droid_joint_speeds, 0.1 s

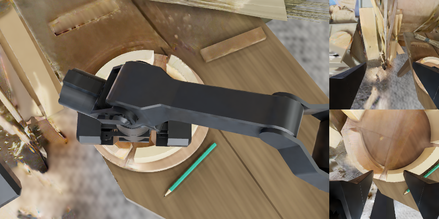R joints 37 121 101 -65 8 70, 356 -8 82, 16 -4 -99, -54 -84 -5, 57. L joints 2 69 75 -43 1 -1, 356 258 306, 80 1 -61, 2 -100 2, 86. Camera 114 81 789, 34 -21 -92, -53 -85 0

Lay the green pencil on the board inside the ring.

[0.00, -0.36, -0.54, 0.01, -0.05, 0.97, 0.34, 0.00, 0.00, 0.00, 0.00, 0.00, 0.00, 0.00]
